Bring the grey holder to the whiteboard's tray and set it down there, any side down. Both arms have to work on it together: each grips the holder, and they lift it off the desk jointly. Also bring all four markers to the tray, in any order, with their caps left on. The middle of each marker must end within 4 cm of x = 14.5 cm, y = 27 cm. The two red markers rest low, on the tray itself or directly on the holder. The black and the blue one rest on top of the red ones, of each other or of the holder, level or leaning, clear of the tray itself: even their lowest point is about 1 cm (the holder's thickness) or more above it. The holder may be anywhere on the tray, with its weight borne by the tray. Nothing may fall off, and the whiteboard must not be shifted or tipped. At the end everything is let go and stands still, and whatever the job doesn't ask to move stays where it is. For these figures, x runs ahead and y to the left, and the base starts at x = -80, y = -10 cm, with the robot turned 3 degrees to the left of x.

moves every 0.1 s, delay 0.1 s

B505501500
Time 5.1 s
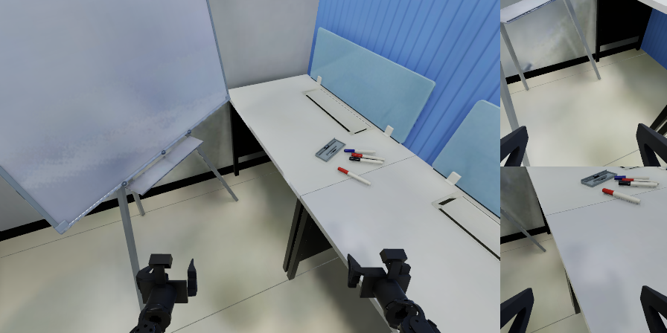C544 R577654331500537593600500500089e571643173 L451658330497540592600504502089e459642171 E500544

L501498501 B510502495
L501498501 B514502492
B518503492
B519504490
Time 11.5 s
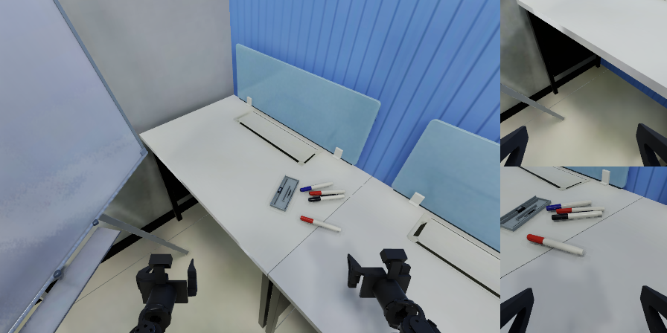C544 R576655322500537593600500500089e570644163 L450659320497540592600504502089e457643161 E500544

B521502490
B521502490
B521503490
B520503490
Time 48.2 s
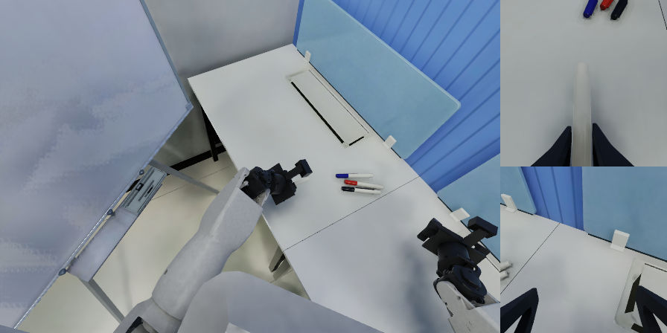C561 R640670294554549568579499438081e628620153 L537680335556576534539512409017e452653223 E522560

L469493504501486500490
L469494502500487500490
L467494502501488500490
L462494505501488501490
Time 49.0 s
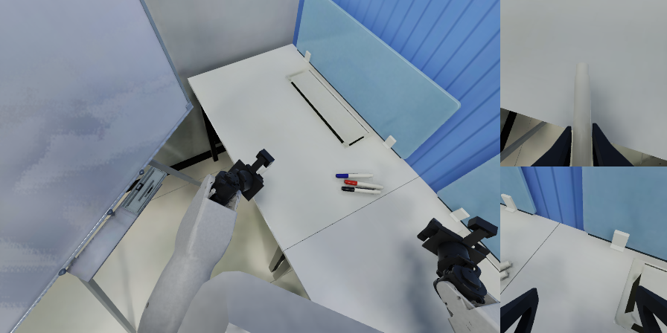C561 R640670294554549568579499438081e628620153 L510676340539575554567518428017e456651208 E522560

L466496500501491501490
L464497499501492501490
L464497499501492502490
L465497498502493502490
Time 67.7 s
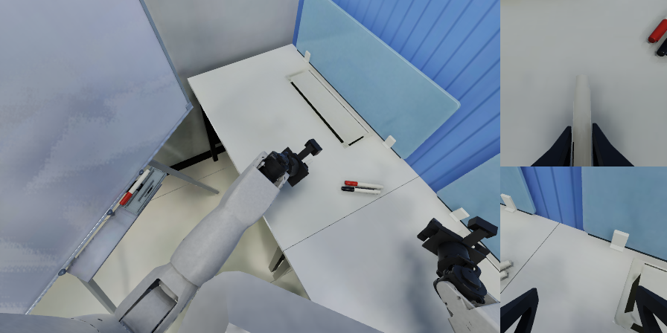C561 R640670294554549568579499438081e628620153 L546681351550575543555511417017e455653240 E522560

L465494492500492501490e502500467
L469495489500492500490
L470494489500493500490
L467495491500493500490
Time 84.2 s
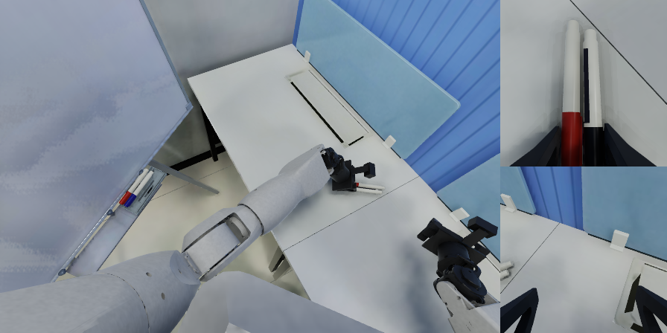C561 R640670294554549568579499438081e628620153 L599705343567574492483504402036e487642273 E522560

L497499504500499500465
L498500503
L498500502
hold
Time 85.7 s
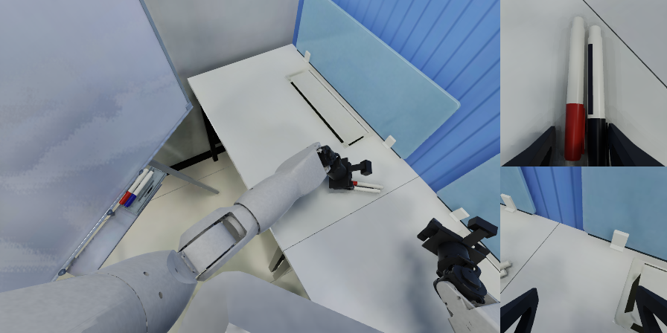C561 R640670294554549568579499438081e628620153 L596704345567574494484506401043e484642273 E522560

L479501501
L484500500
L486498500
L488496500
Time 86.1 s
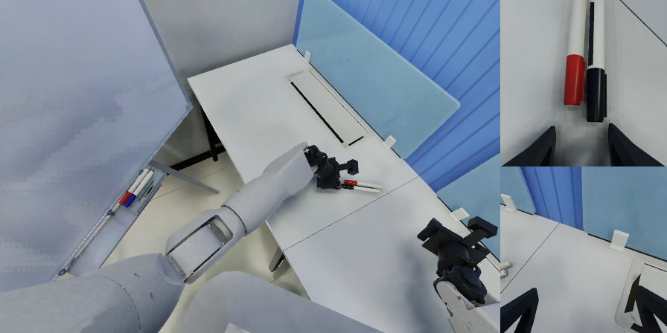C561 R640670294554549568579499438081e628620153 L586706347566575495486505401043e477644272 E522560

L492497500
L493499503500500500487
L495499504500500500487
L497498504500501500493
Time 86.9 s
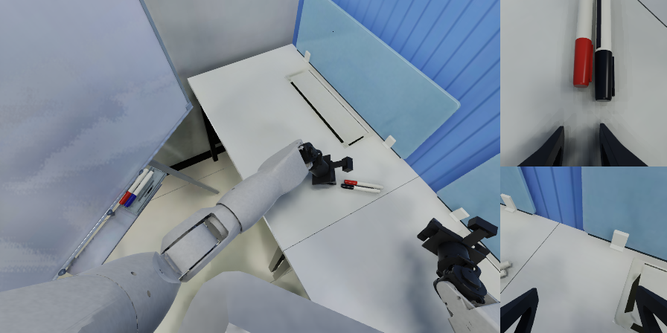C561 R640670294554549568579499438081e628620153 L583706349565576495486505401029e476644273 E522560

L506496499
L504496498
L503497498
L502498498
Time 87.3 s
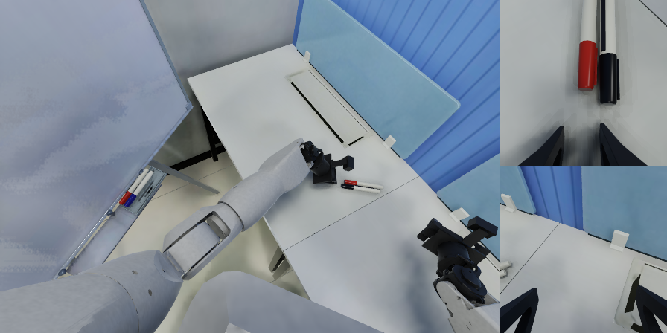C561 R640670294554549568579499438081e628620153 L584705350565576495486505401029e477644274 E522560

L502498498
L502498499
L502498499
L501498499
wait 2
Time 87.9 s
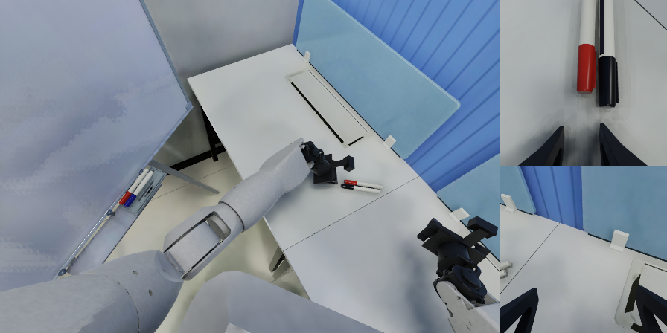C561 R640670294554549568579499438081e628620153 L584705350565575494485505401029e477644274 E522560

hold
L505499500500501500500
L511499499499502499500
L514498499
L516497498500502499500
L516498497
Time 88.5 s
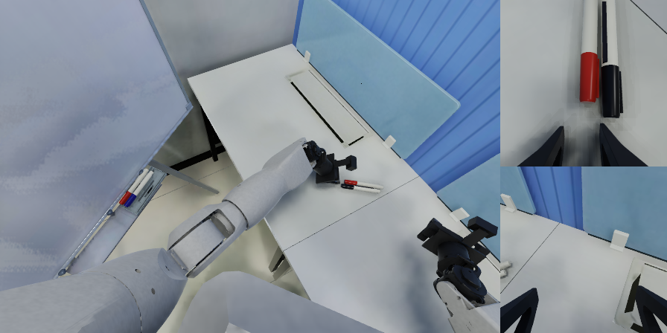C561 R640670294554549568579499438081e628620153 L587705350566575493484505401029e480643275 E522560

L515499497
L510499498
L509498499
L508499499
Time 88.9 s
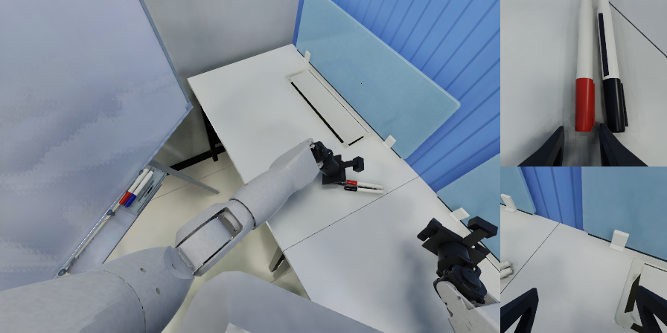C561 R640670294554549568579499438081e628620153 L592705348566574492483504402029e483642275 E522560

L508499499
L506499499
L506499499
L506499500e501496506
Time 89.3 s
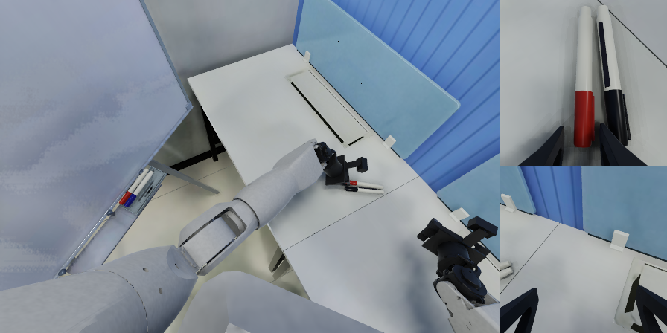C561 R640670294554549568579499438081e628620153 L595705348567574491483504402029e485641276 E522560

L507499500e501495507
L505498501
L501499503
L500500502500499501471
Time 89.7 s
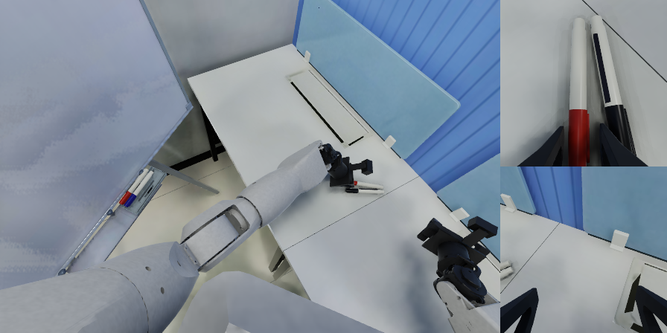C561 R640670294554549568579499438081e628620153 L598705346566574491481505402029e486640277 E522560

L499501501500499501471
L498500502500499501483
L498500502500500501483
L498500502500500501483
hold
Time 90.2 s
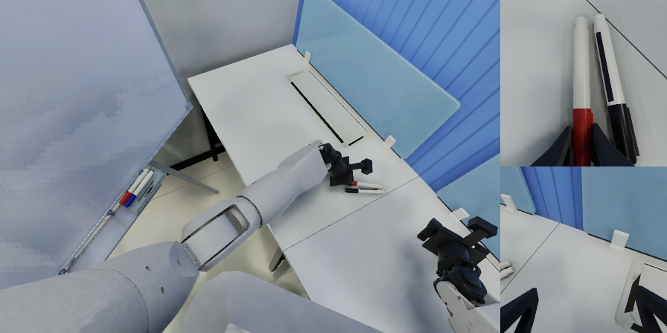C561 R640670294554549568579499438081e628620153 L598705347566575491482505402018e486640277 E522560

hold
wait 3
L498491500
L496483500
L491473501500498499490
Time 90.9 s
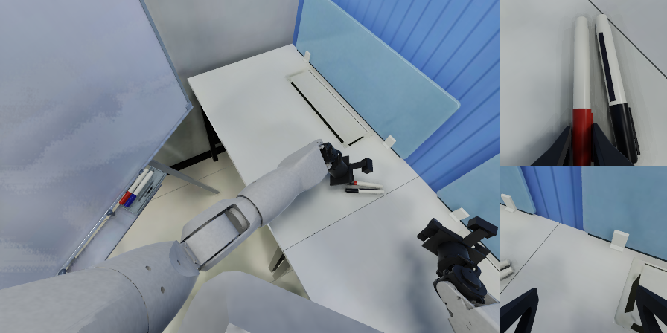C561 R640670294554549568579499438081e628620153 L598703347566575492482505402018e485640277 E522560

L485469502501497499490
L475474500501493500490
L468482499501490501490
L463489497500489500490
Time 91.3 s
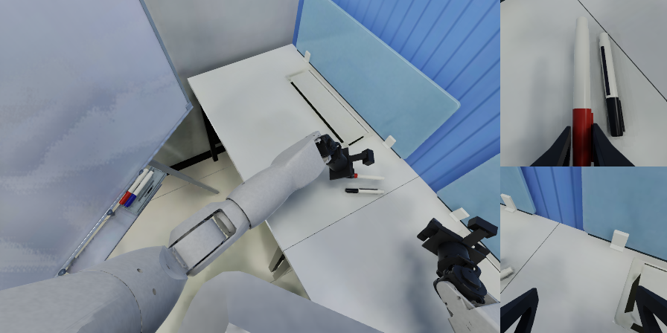C561 R640670294554549568579499438081e628620153 L592692348567575497489506401018e478643274 E522560

L462493495500488500490
L462494496501487501490
L464493496501487501490
L465492496501487500490
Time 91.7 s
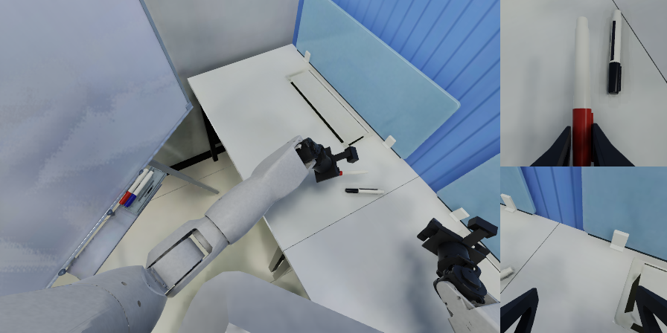C561 R640670294554549568579499438081e628620153 L578688348565575509507506400018e467648265 E522560

L464492496501487500490
L464492495501487500490
L464493495501488500490
L464492495501488501490
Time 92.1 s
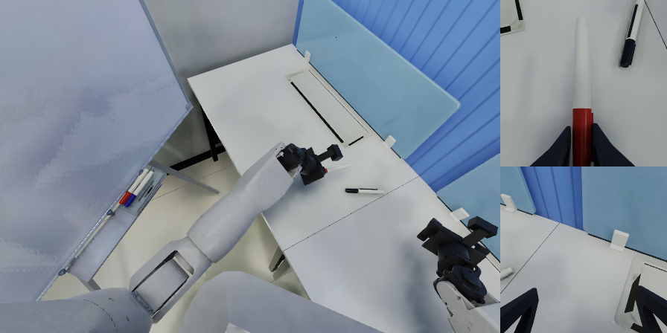C561 R640670294554549568579499438081e628620153 L564685348562575522525507404018e459651254 E522560

L464492496501488501490
L464492496502488501490e495503464
L465492495502488500490e499502462
L467493492501488500490
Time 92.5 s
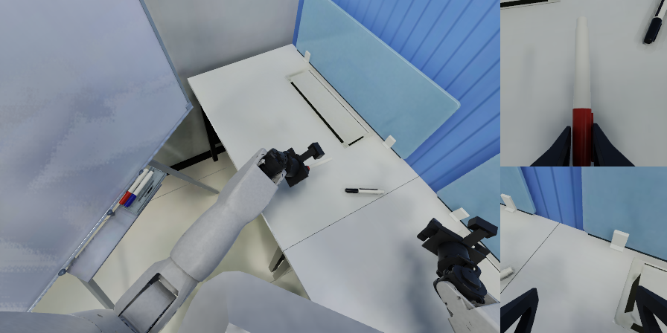C561 R640670294554549568579499438081e628620153 L548682349555576535542511410018e455653242 E522560

L470492490500490499490
L468492492501490500490
L464492495502489501490e505498465
L464493494502490501490e508498465
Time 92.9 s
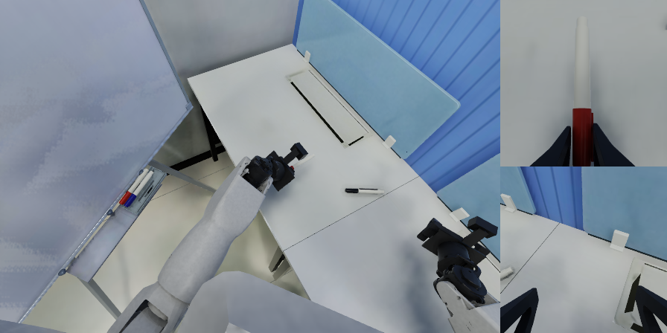C561 R640670294554549568579499438081e628620153 L535680347549575544555513418018e453653230 E522560

L469493490501491500490
L470493490501491500490
L467493492501491500490
L464494493501491501490
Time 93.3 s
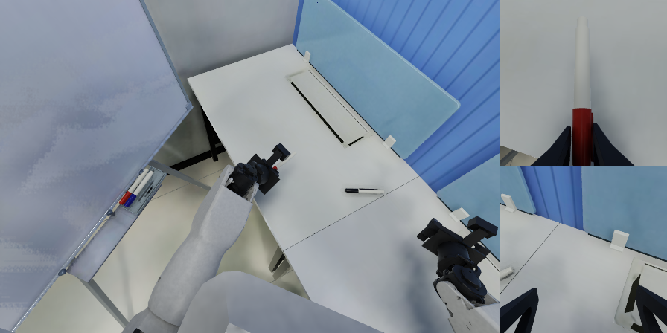C561 R640670294554549568579499438081e628620153 L522677345542575551565515426018e454652219 E522560

L464494492502492501490e506494472
L466494491502493501490e507494472
L467495490502493501490
L469495490502494501490
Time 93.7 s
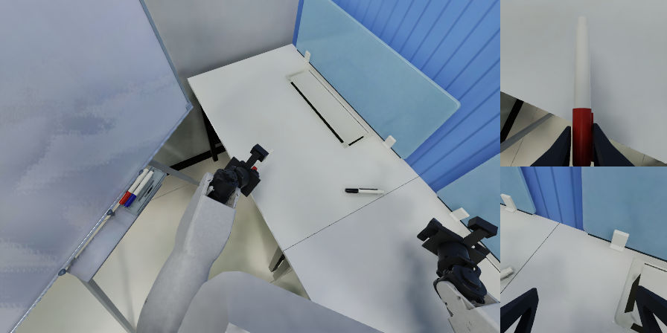C561 R640670294554549568579499438081e628620153 L506676343533575558574518435018e455651209 E522560

L466494491502494501490
L463494491502494502490
L467495490502495502490
L468496490503495501490e498492478
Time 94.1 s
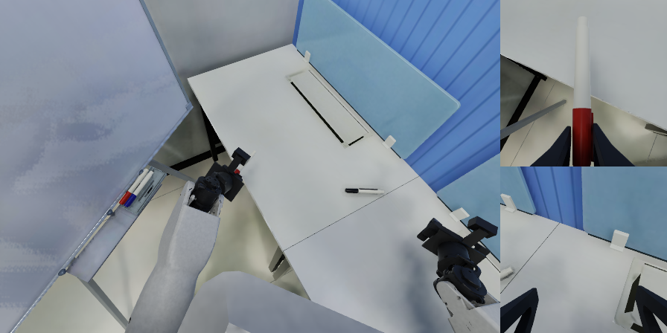C561 R640670294554549568579499438081e628620153 L492675340526574562578521441018e453649202 E522560

L466496490503495501490
L466496488502496502490
L467496488502497502490
L466496489502497502490
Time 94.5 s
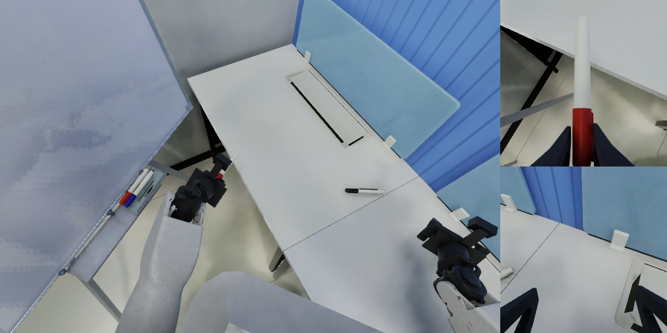C561 R640670294554549568579499438081e628620153 L479674336521573565581524447018e451646194 E522560

L466497489502497502490
L467497488502498503490
L467497488503498503490
L467498488503498503490
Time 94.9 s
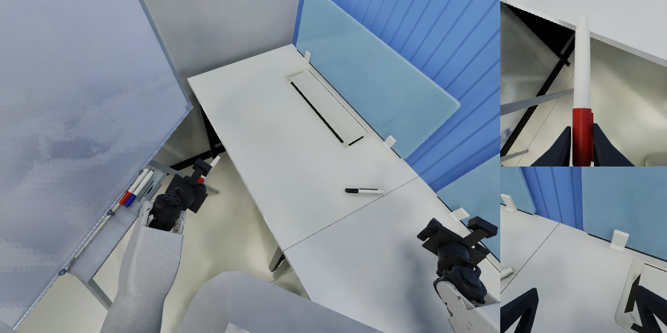C561 R640670294554549568579499438081e628620153 L465673333515572568583528451018e447643188 E522560

L466499487502499503490e479486482
L467499486502499502490e476485483
L466498486502500503490
L463497488502499504490
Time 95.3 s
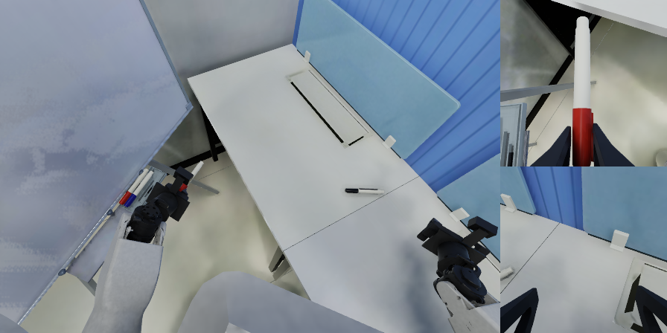C561 R640670294554549568579499438081e628620153 L452674328511571570583532454018e441638181 E522560

L467498488502500503490
L468498488503500503490
L470499487502499503490
L480499491e488489490
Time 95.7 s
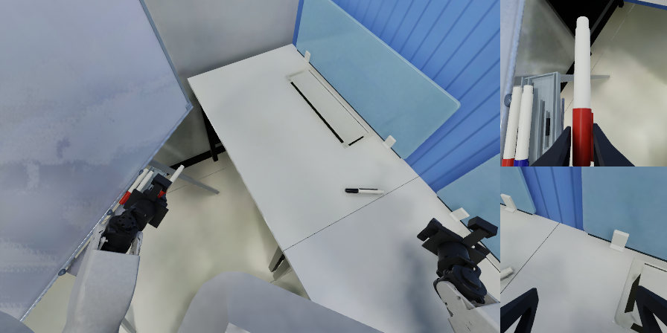C561 R640670294554549568579499438081e628620153 L438673324507569572582537456018e436634176 E522560

L485499493501500501490e488490492
L484498494501501502490
L484498495
L485498495501500502490
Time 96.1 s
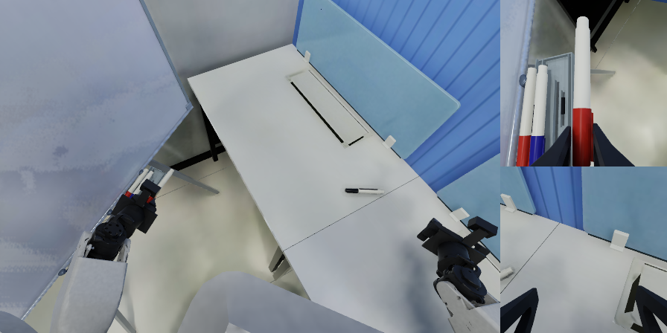C561 R640670294554549568579499438081e628620153 L431674321505569573582539457018e433631173 E522560

L492498497
L494498497
L493498498
L492498498501500501490
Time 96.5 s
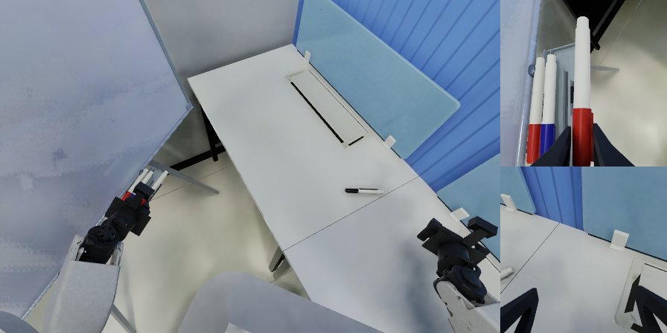C561 R640670294554549568579499438081e628620153 L427674320504568573581540458018e432629171 E522560

L493498497
L493498497
L494498498501500500490e505499497
L497498499e505500499
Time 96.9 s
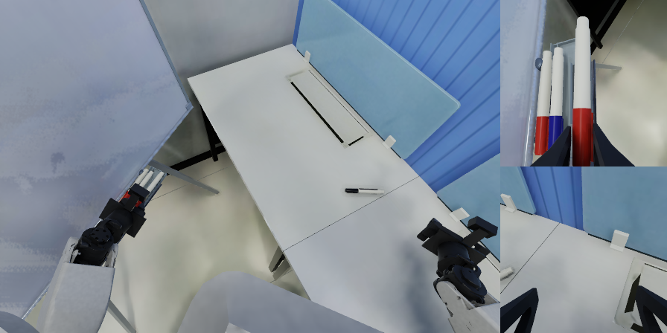C561 R640670294554549568579499438081e628620153 L424674319503568573581541458018e432629170 E522560

L501498500
L502498501
L501498501
L501498501
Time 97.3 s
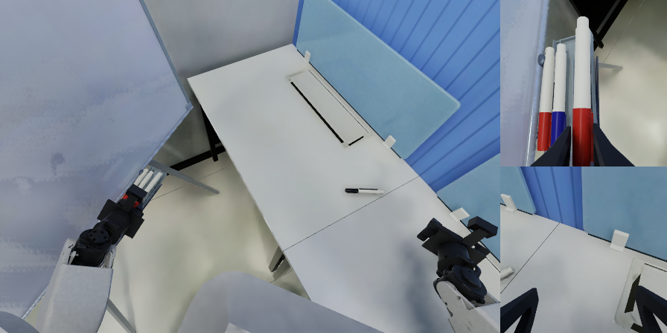C561 R640670294554549568579499438081e628620153 L423674318503568574581541459018e432629170 E522560

L501498500
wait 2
L496501503
L491504506501501501490
L488506507
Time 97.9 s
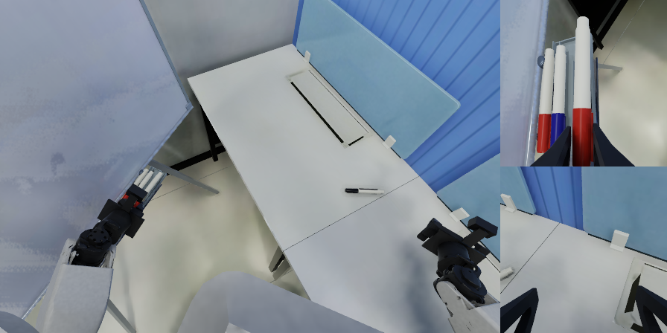C561 R640670294554549568579499438081e628620153 L423674319504567574581541458018e432629170 E522560

L488506507
L490504507
L493503506
L495502504
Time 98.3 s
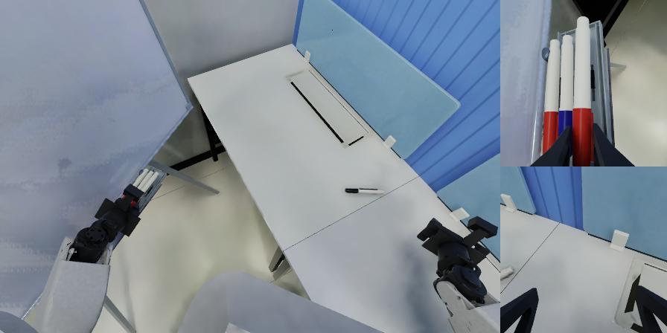C561 R640670294554549568579499438081e628620153 L419677320503567574580542458018e431630173 E522560

L496502503
L495503503e503503504
L495503504e504504505
L497502503
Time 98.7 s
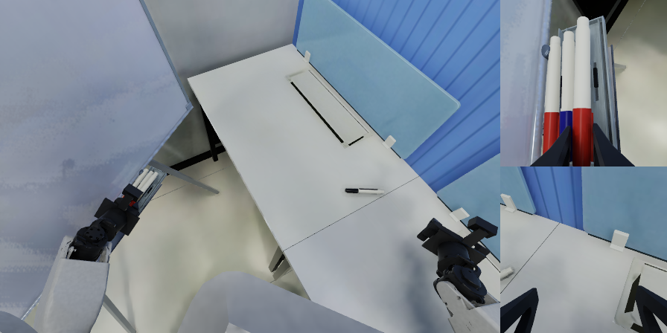C561 R640670294554549568579499438081e628620153 L417679322504567574580542458018e431631174 E522560

hold
L499500500
L499500500499501501514
L499500500500501501506
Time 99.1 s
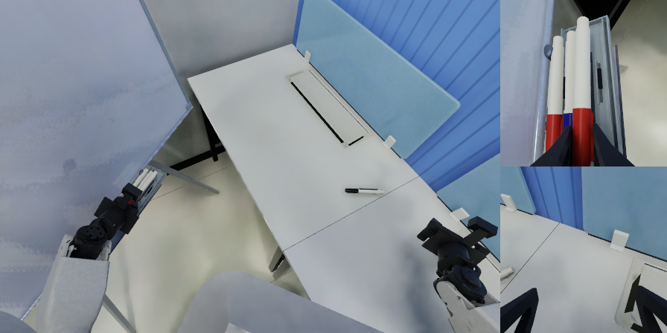C561 R640670294554549568579499438081e628620153 L417680323504567574580542458018e431632175 E522560

hold
hold
hold
hold
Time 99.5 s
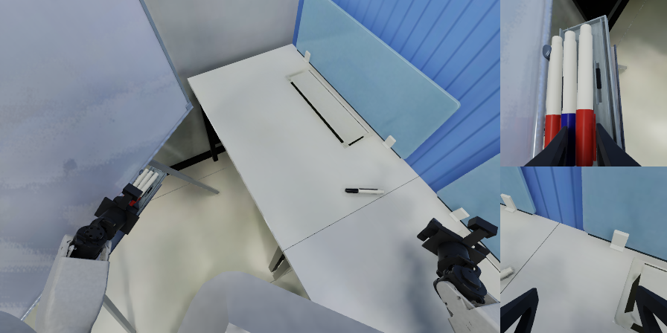C561 R640670294554549568579499438081e628620153 L417680323504567574580542458023e431632175 E522560

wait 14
L504491498
L507483496
L515477492
L522477488
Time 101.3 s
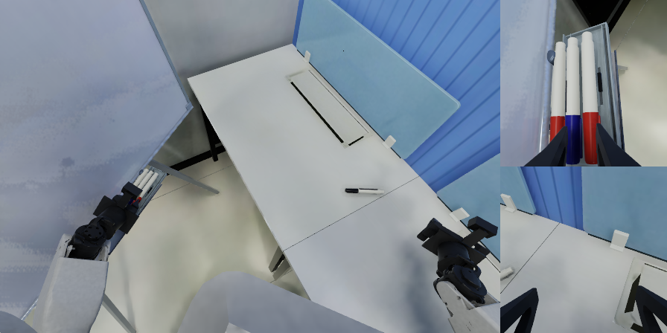C561 R640670294554549568579499438081e628620153 L418676322503566575580544458023e431631174 E522560

L528484483
L534492481
L535496484498499498500
L534496488
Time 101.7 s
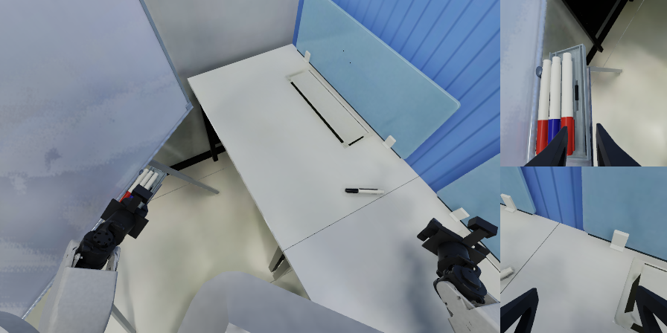C561 R640670294554549568579499438081e628620153 L429671317504567574579543457023e435628168 E522560

L535495496499500498516
L536495500499501498516e501499500
L535497506499501497509e495503507
L535497511499501497500
